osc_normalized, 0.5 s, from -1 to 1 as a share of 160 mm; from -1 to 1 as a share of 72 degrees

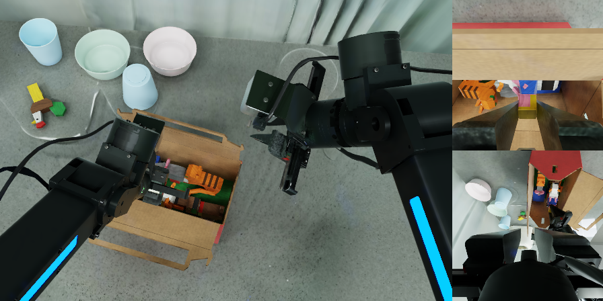R 427 -93 336, 30 57 -76, -94 30 -15, 20. L 419 80 160, 40 -14 -90, 30 95 -2, 20. Camera 168 6 853, 40 -9 -91, -2 -100 8

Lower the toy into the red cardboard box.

[0.000, 0.000, 0.000, 0.000, 0.000, 0.000, 0.52, -0.005, -0.016, -0.081, 0.000, 0.000, 0.000, 0.83]
